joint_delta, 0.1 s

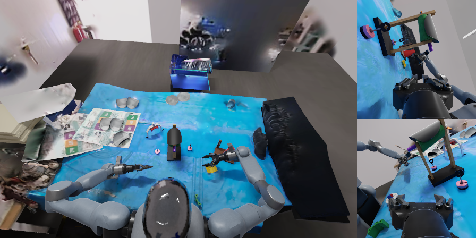R joints -10 33 -36 65 55 -11 -84, 443 -199 118, -14 91 -38, 88 -6 -46, 85. L joints 12 -19 63 -84 -107 25 69, 371 163 138, 15 -99 1, -27 -3 96, 16. Camera -56 -20 1242, 62 1 -79, 6 -100 3

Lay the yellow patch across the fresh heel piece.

R545508463477452557483501 L500500500500500500500501
